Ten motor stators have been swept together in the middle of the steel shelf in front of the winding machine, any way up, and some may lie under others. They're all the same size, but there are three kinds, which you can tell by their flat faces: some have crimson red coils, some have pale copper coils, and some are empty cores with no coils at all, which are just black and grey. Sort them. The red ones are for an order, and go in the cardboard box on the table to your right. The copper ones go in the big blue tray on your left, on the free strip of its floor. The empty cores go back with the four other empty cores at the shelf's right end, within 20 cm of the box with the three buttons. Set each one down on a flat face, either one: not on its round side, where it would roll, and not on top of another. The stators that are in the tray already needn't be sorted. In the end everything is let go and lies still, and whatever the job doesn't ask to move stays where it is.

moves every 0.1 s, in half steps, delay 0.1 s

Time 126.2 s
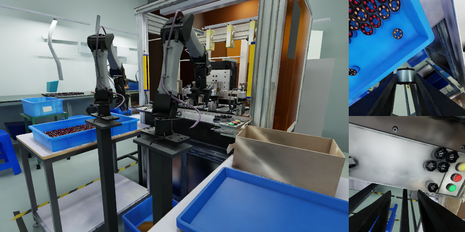C512 R530543499508598520592501461049 L415561546518598506596481520034

R442512561488466502500 L443554498469496507490
R442514557488466502500 L443560496469496509490
R440516557488466502500 L451568497469496509490
R439516555488466502500 L457574496469494511490
R438516558488466502500 L467580499473496510490
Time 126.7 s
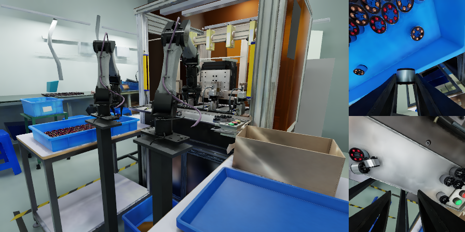C512 R520543509504598518598500479049 L406571546516598490595487527034

R436518558486466502500 L476582500479496509490
R435520556486466502500 L482578499487496506490
R435522554486464502500 L488574500491496505490
R436524548484466502500 L490560501494498503490
R443526541484468502500 L494548501
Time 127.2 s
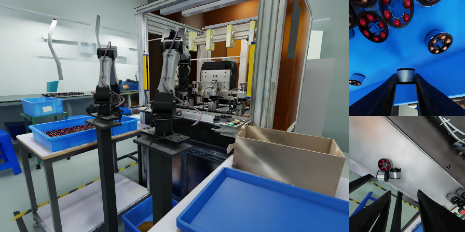C512 R509542522501599516600499500049 L403586545514597481595492530034

R452526529486474502500 L494534499
R460528518486480502500 L495522497
R466528515488484502500 L495516493494498503490
R472528516490488501500 L496512488492498503490
R474530514490488501500 L496512486490498501490
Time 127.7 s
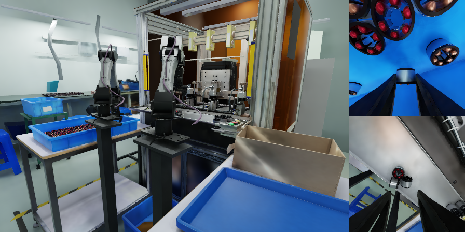C512 R501543529498599513599500514049 L402590547513598484595492529034

R475530510490490501500 L497510482488498502490
R477532509490492501500 L497510482488498502490
R479534507492494501500 L497508482490498501490
R481536509492494503500 L498502486492498501490
R483536507492496503500 L499500490494498501490
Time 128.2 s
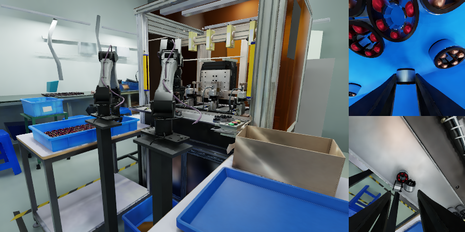C512 R499544531498599511599500517049 L402592546513597481595493530034

R487534506494496501500 L499498494496498501516
R488530504494496501500 L499500496498500500516
R488526504494496501500 L502500498498500500515
R490526503494496501500
R490526503494496501500
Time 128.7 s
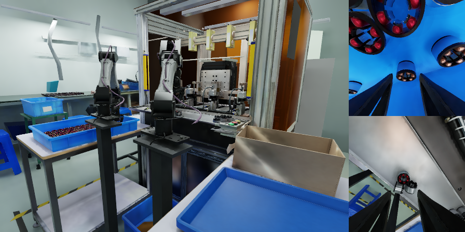C512 R498545531497599511598501517049 L402591545513597479595494530049

R490526501494496501500
R490524499494498501500
R494514499
R498504500
hold
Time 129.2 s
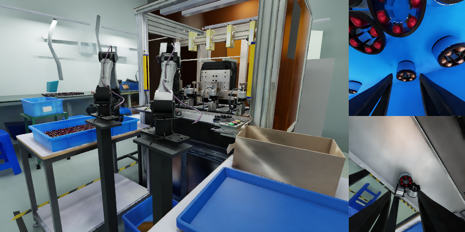C512 R497549531497600508598502519049 L402591545513597479595494530049

R502496502
hold
hold
hold
hold
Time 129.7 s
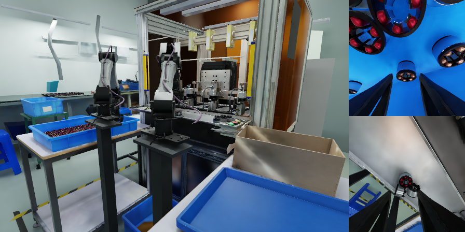C512 R497548531497600508598502519049 L402591545513597479595494530049

R501512504500504500500
R501522508502506500500
R501534508502510502500
R501542506502512502500
R500548502500510502500
R500546502500508500500
R501534504
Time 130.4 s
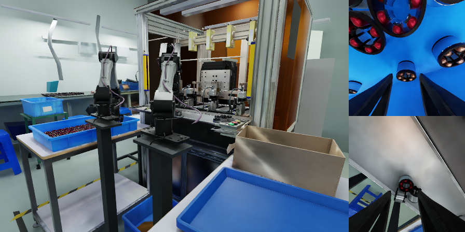C512 R496553532496600508599502515049 L402591545513597479595494530049

R501532504
R500532502
R502532500
R502534498
R501534496
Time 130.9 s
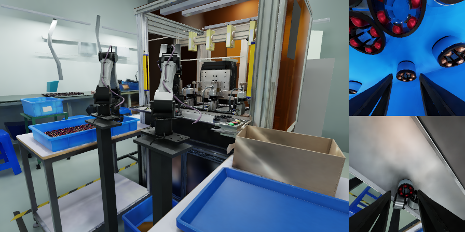C512 R496556533496599510599502514049 L402591545513597479595494530049

R501530496
R499528496
R500528498
R501526496
R501524496
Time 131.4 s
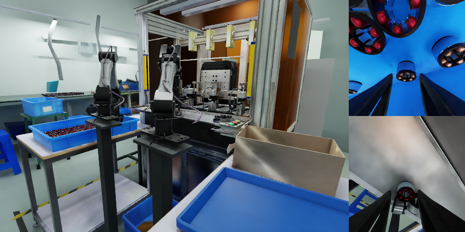C512 R496558533496599510599502514049 L402591545513597479595494530049

R501520494
R499518494
R499518494
R501518494
R501516494
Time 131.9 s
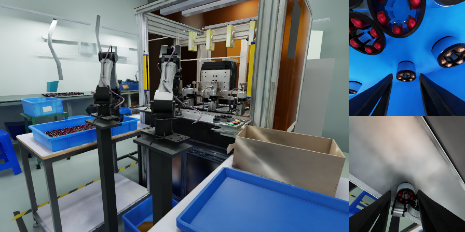C512 R496560533496599510599502514049 L402591545513597479595494530049

R500510498
R500504500
hold
hold
hold
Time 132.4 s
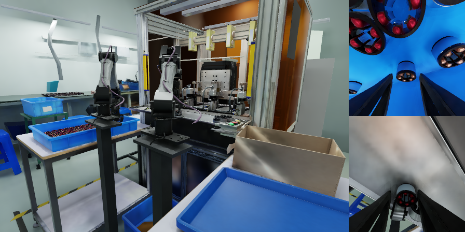C512 R496561532496600509599503513049 L402591545513597479595494530049

R500500500500500500460
R500498500500500500460
R500500498500500500467
R500500498500500500467
R500500498500500500467
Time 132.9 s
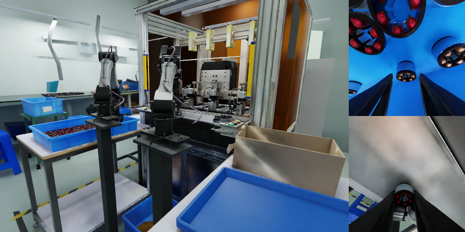C512 R496561532497600509599502513034 L402591545513597479595494530049

R500482498 L500478498
R500464498 L500458498
R500438500 L500424500
R500412502 L498392502
R501394504 L499384504
R502392500 L500390498
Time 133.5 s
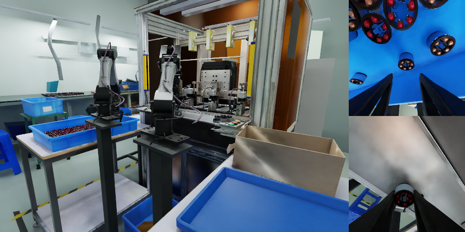C512 R496555533497600509599502513034 L402582546512597480595494530049

R515404478 L502412486
R526420460498498500490 L503426479494500499500
R544438441500498498490 L503448479494500499500
R556428439508498497490 L502464486
R567420446519498495490 L501476492
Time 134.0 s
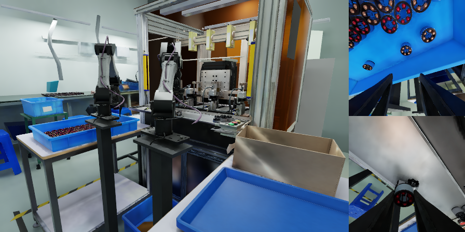C512 R499547527496600504599503513034 L402570546512597479595494530049

R569420462529496494490 L500480498
R566432468531492491490 L500482500
R559444477529492490490 L501484504
R547452489525492490490 L500488502
R540454494523492491490 L500494502
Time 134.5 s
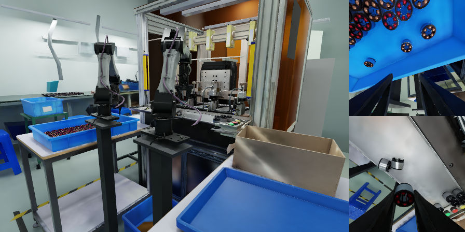C512 R510541515498599510599501513034 L402567545513597479595494530049

R536456497523494491490
R531454493521494493490
R532452495519496493490
R529452502519496493490
R524456500517496493490
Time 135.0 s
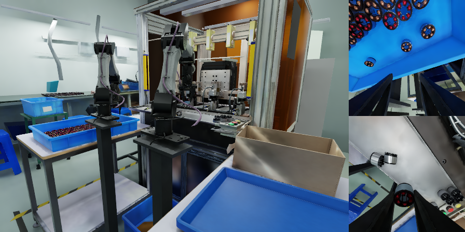C512 R515540511500599515599498515034 L402567545513597479595494530049

R520458499515496494490
R522458497515496494490
R524456497517498491490
R520456499515498494490
R517456504515498494490
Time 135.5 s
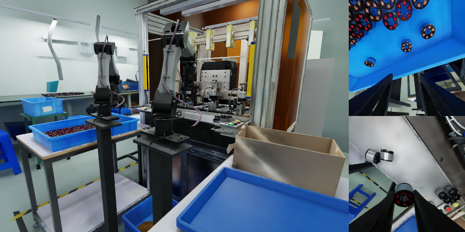C512 R517541509501599516599497516034 L402567545513597479595494530049

R514456510515498494490
R511458508513498494490
R511458506513498494490
R511458506513498494490
R509462507512500496490
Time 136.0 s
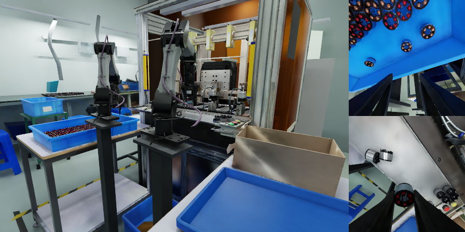C512 R518539510502598519598495517034 L402567545513597479595494530049

R507476505508500497490
R505494503
R503502504
hold
hold
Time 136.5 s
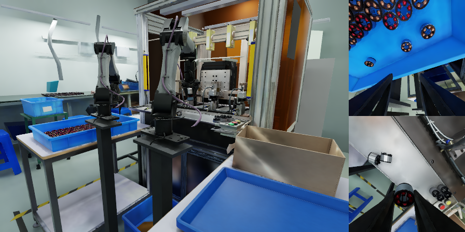C512 R519535510503597523598493517034 L402567545513597479595494530049

hold
R518502485
R534504467500500498490
R551504448503500493490
R557500437505498491490
R558494439510496486490
R561492447512494484490
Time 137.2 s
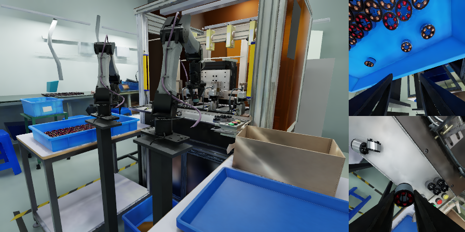C512 R528537501506597523599491514034 L402567545513597479595494530049

R559496449512492482490
R561498451512490482490
R561500449509490480490 L502478500
R563498448509492478490 L506456499502502500500
R561496451507492479490 L525438492507512493500
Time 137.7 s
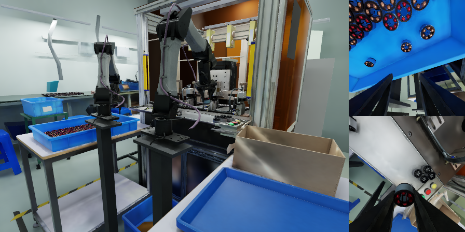C512 R542537487516594529597479514034 L402565546512597480595494530049

R561498451505492479490 L544430483510520486500
R563498450503492479490 L561442473513530478500
R563500448501492480490 L570460465512536472500
R563500446497492480490 L571476459510540470500
R563500446495492481490 L573484461512542470500
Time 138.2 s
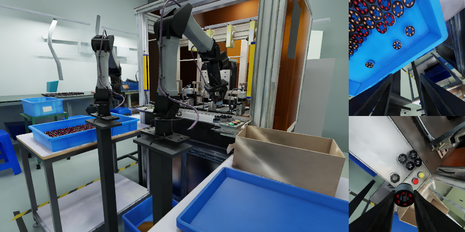C512 R554537476525592530594469515034 L409555547517598490598484515049

R561500447493492483490 L576486467514542470500
R561500445493492483490 L577488471517542467500
R559502445492492485490 L576490479519542467500
R558504443490492487490 L576490481521542467500
R559506445488492490490 L578492482523542466500
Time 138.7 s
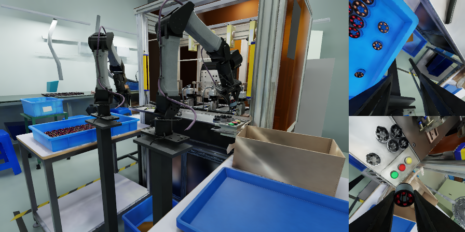C512 R568537463534590526590461517034 L421552542531595494594469488049

R561510445487492494490 L580492482523542466500
R565514448485492496490 L580492482523542466500
R567514450486492498490 L581492484523542466500
R565518450484492500490 L579494484525542466500
R561522447484492504490 L579492484525542464500
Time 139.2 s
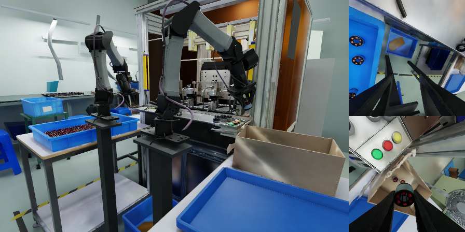C512 R581537450538590519588458521034 L434551539545589496582458461049

R559528445483492509490 L579492484525540464500
R554532443483494511490 L581490484525542464500
R553538446484492514490 L583490484527542464500
R549542446484492516490 L581490486527542464500
R547550447485492518490 L581490486527542462500
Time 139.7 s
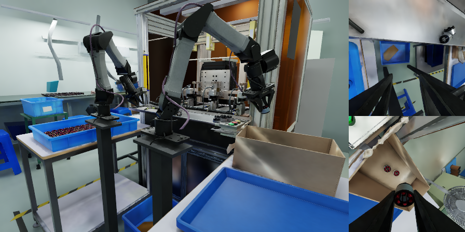C512 R594540438536593512589462525034 L447551536558581495561452437049

R543556447487492522490 L581488486529542461500
R537562448487492524490 L581488484527542462500
R535568450488492526490 L580490482527544462500
R528576455490492530490 L581490484525544462500
R522582458491492532490 L580494482525544464500
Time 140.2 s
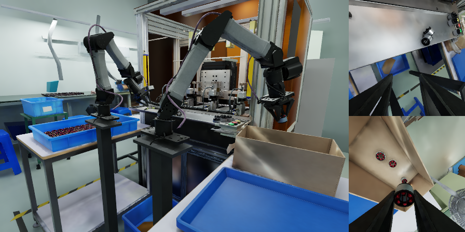C512 R606548426528596505591472530034 L460549535570571491534455417049

R515590463493492533490 L578494480525544464500
R507594467493494535490 L578492478527544462500
R500600472493494535490 L575492477525544462500
R493604477495494537490 L577492476525544462500
R483606482495494537490 L577492476527546462500
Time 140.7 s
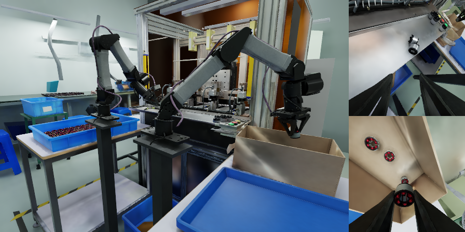C512 R615562419516599502593485533034 L474550532577561481506464407049

R478608485497494535490 L580488478529546461500
R472608490496494531490 L581482484525540464500
R469600494498496527490 L579478488523532466500
R469582498499498522490 L563480491518524471500
R472570500499498518490 L547488491511516478500
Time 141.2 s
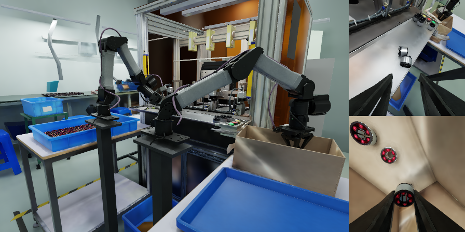C512 R615580416503600501593497536034 L488551529580552470479477405049

R476560500500498514490 L535492493508512483500
R480558499500500512490 L529494494504510485500
R480558501499500510490 L527496494502508488500
R478554499499500510490 L523496495502506488500
R478552499500500512490 L519494493501506490500
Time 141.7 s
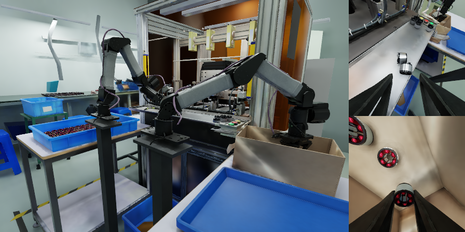C512 R616585416502600501593498536034 L492551528581550469476481405049

R472552500500500512490 L514492496501506490500
R469558498500500514490 L511494494499504492500
R469558498500500514490 L511494494499504492500
R467556499500500516490 L511494494499504492500
R465552499500500516490 L507496495499504492500
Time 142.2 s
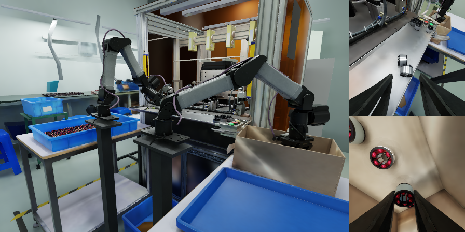C512 R617588416504600501593496536034 L493551528581549469475482405049

R468544501500500514490 L505498495497504494500
R472536500500500512490 L501498496
R470534500500500514490 L499500496
R468534501500500514490
R468534501500500514490
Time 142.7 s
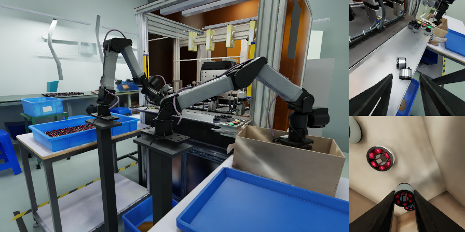C512 R616590416503600501593497536034 L494550528582546467472482406049

R468532501500500514490
R472526500500500512516
R478514501499500510516
R488504502501500506514
R496500501
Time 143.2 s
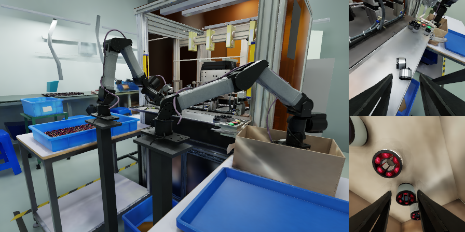C512 R613594416498600500593502536048 L494550528582546467472482406049

hold
hold
hold
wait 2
R504498501
R504496501
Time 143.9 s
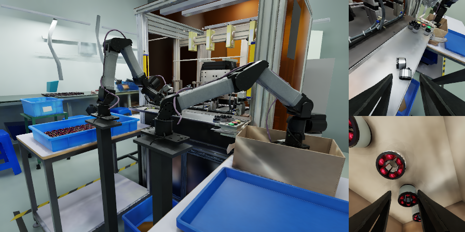C512 R612594416496600500593504536048 L494550528582546467472482406049

R504494501
R504496501
R504496501
R504496499
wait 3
L506518497500506500500
L512532496502512500500
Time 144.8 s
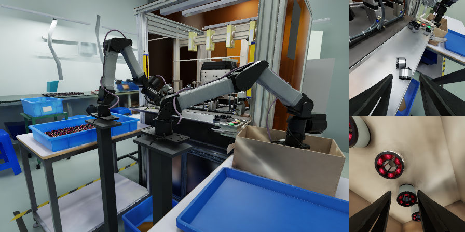C512 R612594416497600501593503536048 L494551528582546467472482406049

L512528498502512500500
L522518499505512495500
L528504498509512491500
L530504496508512489500
L526506496506508489500
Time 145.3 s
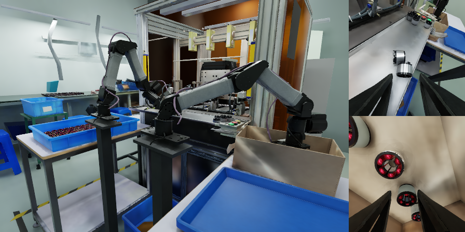C512 R612594416497600501593503536048 L494559526579549462470478407049

L526502500506506489500
L525498502508506489500
L522498501507504491500
L522500501505504491500
L522502501505502491500
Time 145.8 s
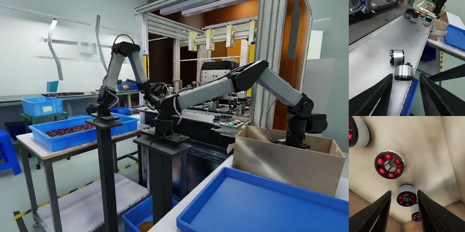C512 R612594416497600501593503536048 L496561525579548461467480408049

L518502501503502493500
L517496504503502493500
L513492504503502493500
L513492504503502493500
L513492504503502495500
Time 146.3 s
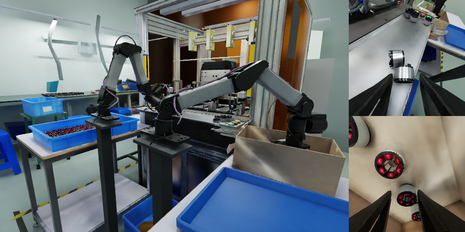C512 R612594416497600501593503536048 L497563524579547461466481408049

L512492502
L510492503
L510494503
L507494503
L502498502
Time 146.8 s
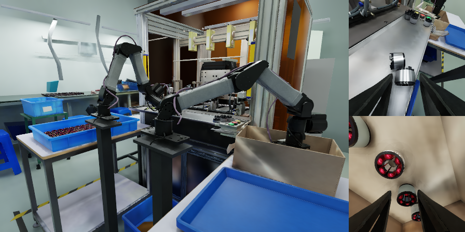C512 R612594416497600501593503536048 L498562525579547461465482408049

hold
hold
hold
L500498500500500498460
L500500500500500500460
L500500500500500500467
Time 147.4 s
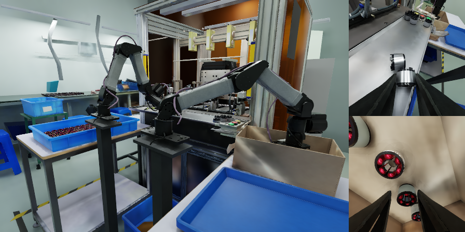C512 R612594416497600501593503536048 L499562525580546461465483408034

L500500500500500500467
L500500500500500500467
R502474502 L500480500
R505450503 L500458500
R507406503 L500430500
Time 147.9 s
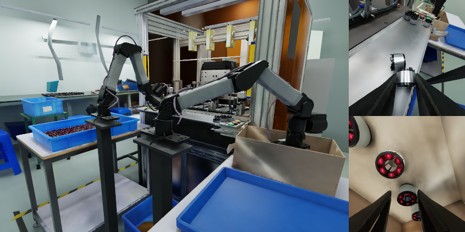C512 R612593416496600501593504536048 L499562525579547461465482408034

R507368503 L500404500
R507342503 L508396497508504499490
R507328503 L510404488511508504490
R498346502 L515438476520518511490
R486372502 L516468469529524516490
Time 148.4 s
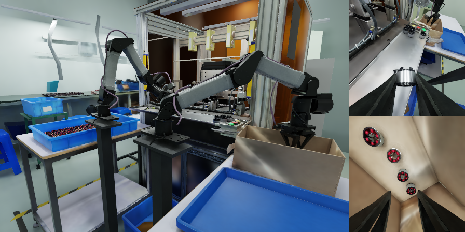C512 R615572416499600501593501536048 L502545525579546460462486409034

R476404502499500506500 L516494469537528521490
R476420500499500508500 L512504472544528522490
R476454500499500508500 L513510476546530522490
R478484499497500510500 L511520480546530522490
R472522500498500516500 L512526482546530524490
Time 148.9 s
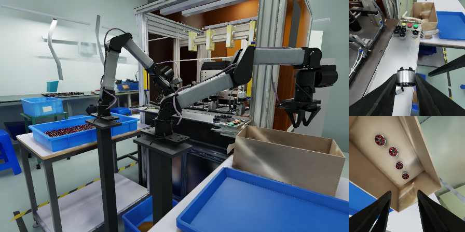C512 R617551417503600501593496536048 L509539518568559456444503417034

R480522501498500512500 L512528482546530524490
R486524500499500510500 L512524484548530523490
R490522501499500508500 L512522486548530523490
R494522499499500506500 L510522488550530523490
R496514501 L508524489550530523490
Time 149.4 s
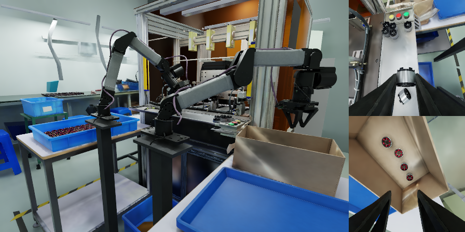C512 R614553416498600501593502536048 L516541514553575461427517433034

L508524489550532523490
L507522491548530521490
R504494499 L498518500537522519490
R506492499 L495518505535518517490
R506490499 L495516507533516517490
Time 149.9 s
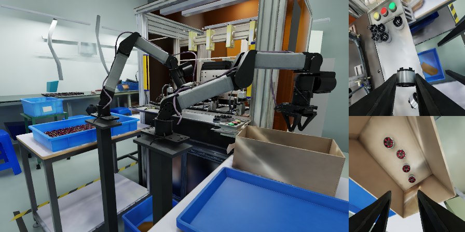C512 R613555416495600501593505536048 L522542509540587471415524454034

R508484499 L499514504531516516490
R506486499 L496512503526514514490
R506484499 L495510505524514513490
R504486501 L495510507524512513490
R504486499 L497510507526512512490
